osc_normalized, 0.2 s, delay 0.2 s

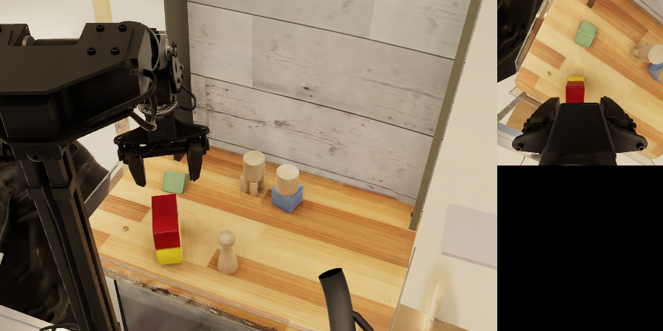R 265 87 109, 1 0 -100, 51 -86 0, 49. Camera -179 -181 599, 68 26 -69, 35 -94 0

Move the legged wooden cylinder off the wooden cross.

[0.218, -0.161, -0.001, 0.008, -0.008, 0.054, -0.99]
